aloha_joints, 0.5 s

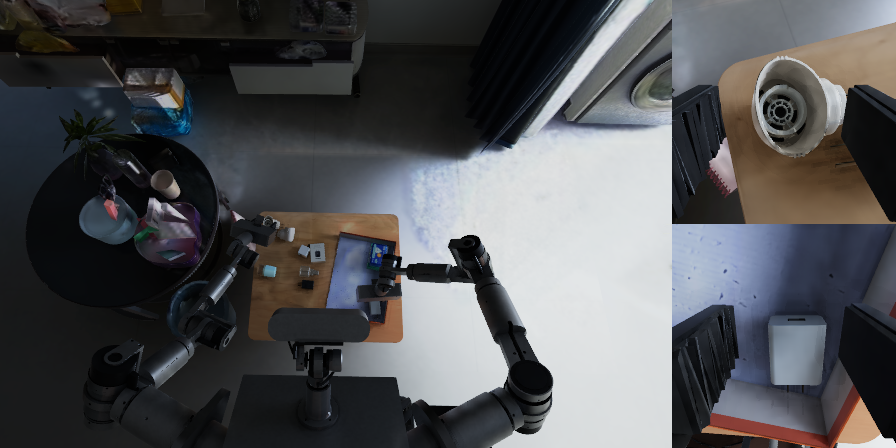R joints 14 69 -18 -59 69 50 73, 324 -175 65, 2 2 -100, 8 -100 -2, 52. L joints 2 90 -95 -26 15 28 -14, 607 242 65, 59 -19 -79, -28 -96 2, 60. Camera 63 -20 1529, 35 -1 -94, 2 -100 1
[0.042, 1.567, -1.658, -0.457, 0.260, 0.488, -0.246, 0.84, 0.250, 1.207, -0.318, -1.035, 1.212, 0.879, 1.272, 0.72]

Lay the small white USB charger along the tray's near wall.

[0.152, 1.552, -1.582, -0.808, -0.028, 0.685, 0.062, 0.29, 0.250, 1.207, -0.318, -1.035, 1.212, 0.879, 1.272, 0.69]
